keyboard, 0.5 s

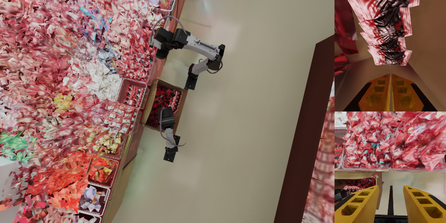R -54 921 451, -47 87 13, 26 0 96, 40. L -16 1366 -60, -9 93 -34, 96 -2 -29, 0. Camera 1182, 0 100 7, 100 0 0

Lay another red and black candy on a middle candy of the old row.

R> x1 L> a1
